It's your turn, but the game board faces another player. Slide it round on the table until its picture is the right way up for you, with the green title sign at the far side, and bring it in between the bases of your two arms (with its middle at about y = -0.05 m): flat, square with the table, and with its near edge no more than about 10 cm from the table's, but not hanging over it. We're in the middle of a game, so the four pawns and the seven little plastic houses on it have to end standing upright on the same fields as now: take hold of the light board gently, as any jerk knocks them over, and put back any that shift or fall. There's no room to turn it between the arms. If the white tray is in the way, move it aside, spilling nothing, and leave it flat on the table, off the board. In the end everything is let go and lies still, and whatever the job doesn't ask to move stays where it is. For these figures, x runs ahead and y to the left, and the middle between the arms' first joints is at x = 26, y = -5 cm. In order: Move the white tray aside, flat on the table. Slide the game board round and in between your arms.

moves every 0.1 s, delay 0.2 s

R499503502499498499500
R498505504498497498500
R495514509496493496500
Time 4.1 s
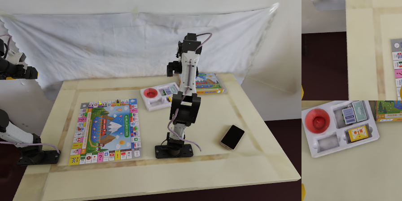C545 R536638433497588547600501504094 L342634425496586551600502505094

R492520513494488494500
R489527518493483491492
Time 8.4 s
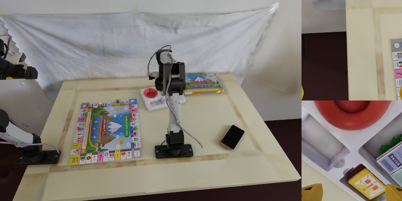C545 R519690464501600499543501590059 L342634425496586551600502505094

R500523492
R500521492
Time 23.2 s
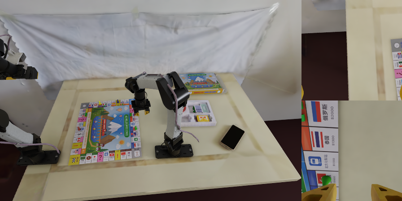C545 R485697415503600497598497520032 L342634425496586551600502505094

R485491504502503502500
R484491504503503502500
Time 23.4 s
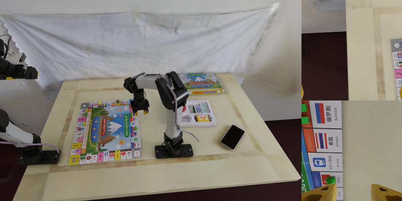C545 R483697415503600498598497517032 L342634425496586551600502505094

R482491503502503502500
R484491503502503502500
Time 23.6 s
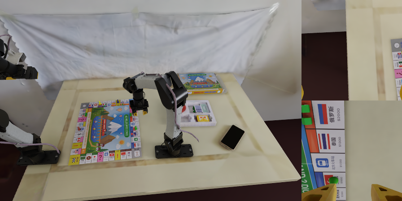C545 R482697415503600497599497516032 L342634425496586551600502505094

R487491504502503503500
R490491503502502503500
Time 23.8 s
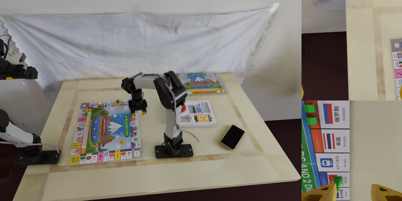C545 R480697415503600497599497515032 L342634425496586551600502505094

R491491504502502503500
R491491504502501502500
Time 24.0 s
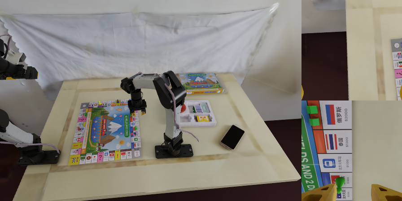C545 R480697415503600497599497514032 L342634425496586551600502505094

R491491504502501502500
R491491504502500503500
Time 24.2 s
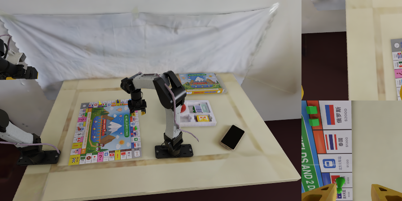C545 R480697415503600497599497514032 L342634425496586551600502505094

R493493503502500502500
R496496501
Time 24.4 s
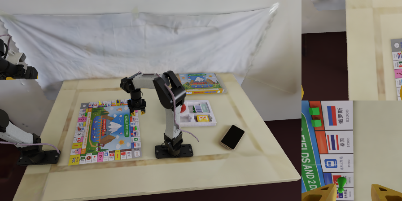C545 R479697415502600498599498513032 L342634425496586551600502505094

R498497501
R499498500
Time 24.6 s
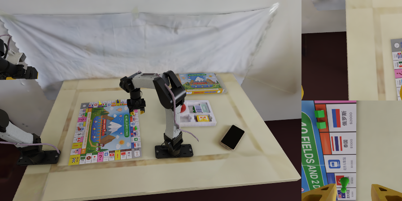C545 R478696416502600499599499513032 L342634425496586551600502505094

hold
hold
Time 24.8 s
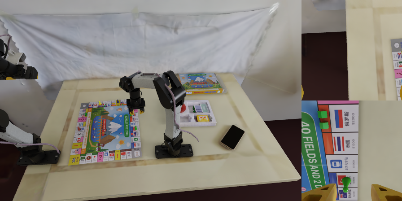C545 R478695416501600499599499513032 L342634425496586551600502505094

R500503500
R500507500
R501519499
R501529498
R506530494498500498500
R509531491496500496500
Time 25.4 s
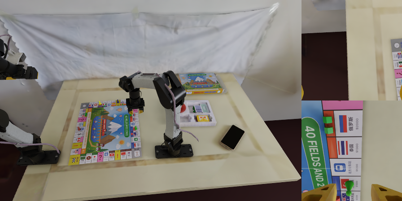C545 R476697417499600502599501513032 L342634425496586551600502505094

R507528492497500497500
R507527493497500497500
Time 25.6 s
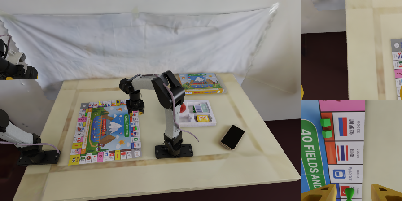C545 R476700417499600501599501513032 L342634425496586551600502505094

R508525492497500497500
R507522492497500497500
